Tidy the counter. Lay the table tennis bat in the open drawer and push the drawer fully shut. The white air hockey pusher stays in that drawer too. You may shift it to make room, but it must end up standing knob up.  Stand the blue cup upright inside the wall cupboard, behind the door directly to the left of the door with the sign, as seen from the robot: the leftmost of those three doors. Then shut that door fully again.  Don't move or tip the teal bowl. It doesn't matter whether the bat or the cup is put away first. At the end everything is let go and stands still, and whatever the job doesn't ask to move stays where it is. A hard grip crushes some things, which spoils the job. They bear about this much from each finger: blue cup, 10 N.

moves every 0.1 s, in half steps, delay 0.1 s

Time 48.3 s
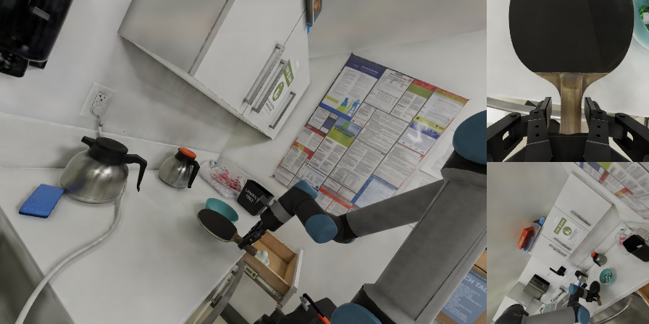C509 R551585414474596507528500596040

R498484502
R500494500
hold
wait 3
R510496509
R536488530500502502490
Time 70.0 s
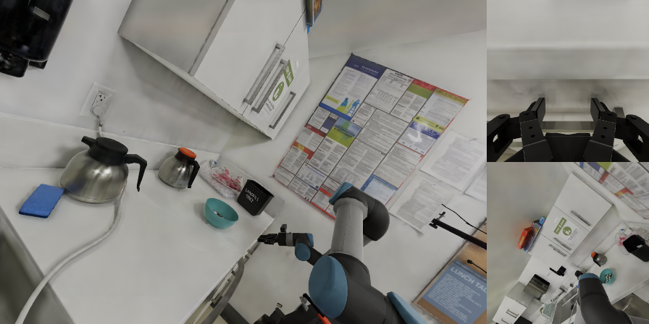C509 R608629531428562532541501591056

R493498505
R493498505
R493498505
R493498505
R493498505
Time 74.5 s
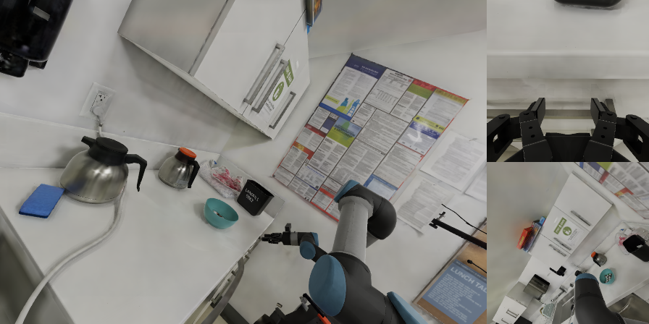C509 R612625530428562532541500591056

R487518504
R488518502
R488516502
R488516502
R488514502
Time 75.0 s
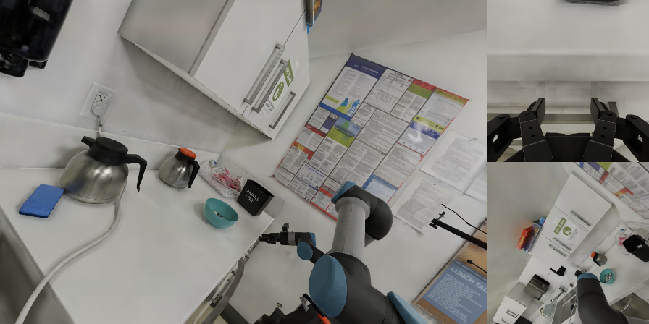C509 R610627531428562532541500591056

R490514502
R492514501
R492514499
R492514499
R492510499
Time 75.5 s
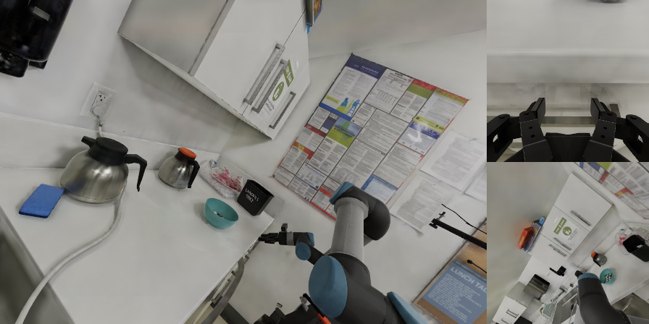C509 R608628532428562532541500591056

R492510501
R492508501
R492508501
R492508499
R492508499
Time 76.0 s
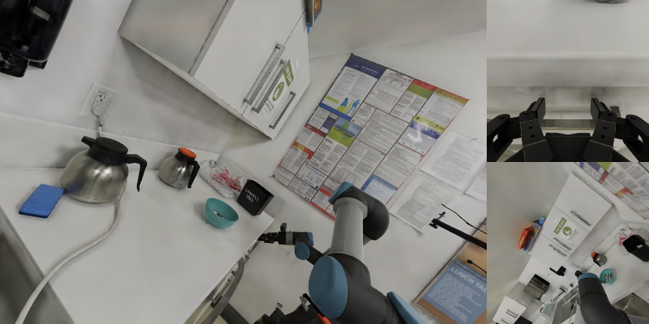C509 R607628532428562532541500591056

R494508499
R492508501
R492510501
R492510501
R492510499
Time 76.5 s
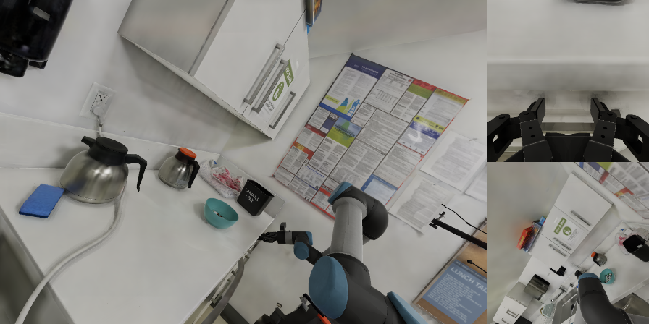C509 R606628533428562532541500591056

R494508499
R494508499
R496508499
R496508499
R496506499
R498506498
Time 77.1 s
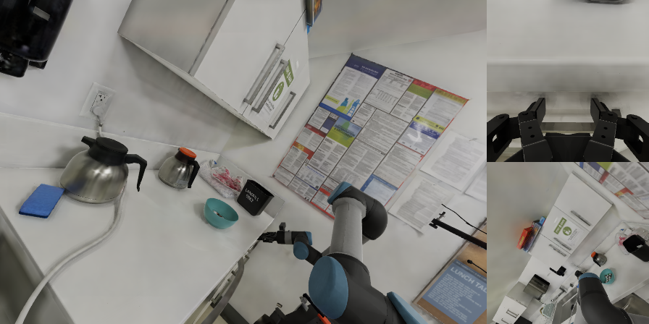C509 R606629533428562532541500591056

R498504498
R498504498
R497504496
R498504498
R498504498
R498504498
R498502498
R498502498
R498504498
R498502498
R527480489
R590428466
R642380439
R631380437
R571430464
R523476490
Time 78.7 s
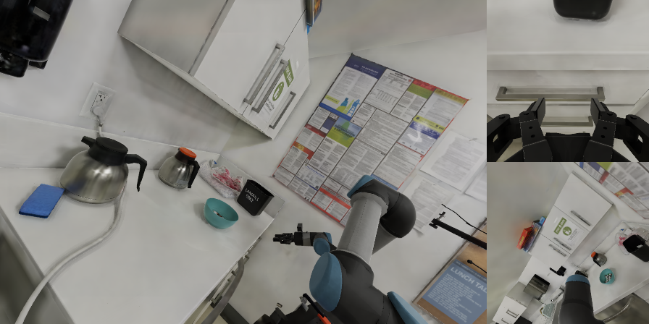C509 R627611523428562532541501591056

R504496501
R502496500
R502496500
hold
hold
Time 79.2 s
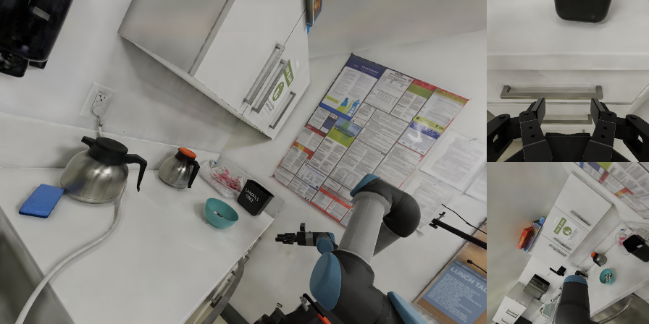C509 R627611523428562532541501591056

hold
hold
hold
hold
hold
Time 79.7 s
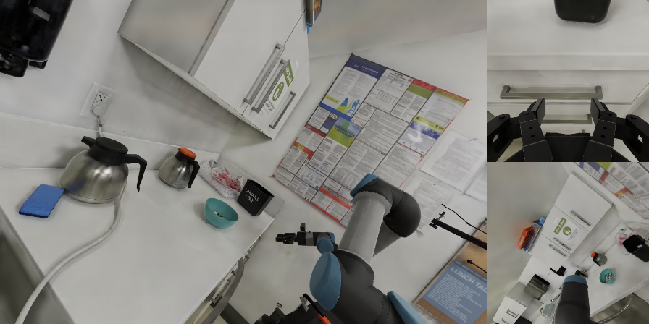C509 R627611523428562532541500591056

hold
hold
hold
hold
hold
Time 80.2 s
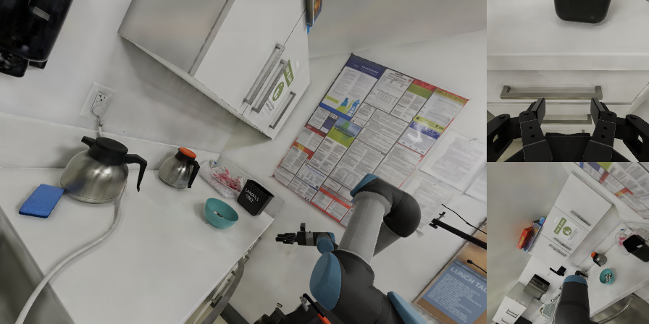C509 R627610523428562532541500591056

done
